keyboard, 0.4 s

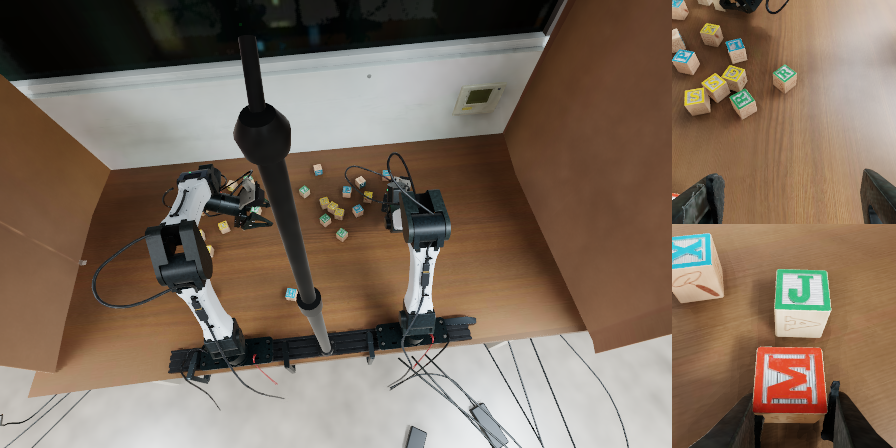R 206 987 689, 20 58 79, 97 -1 -24, 29. L -223 814 514, 82 56 9, 11 -1 -99, 60. Camera 1009, -2 86 51, 100 3 0

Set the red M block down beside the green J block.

R> s1 x29
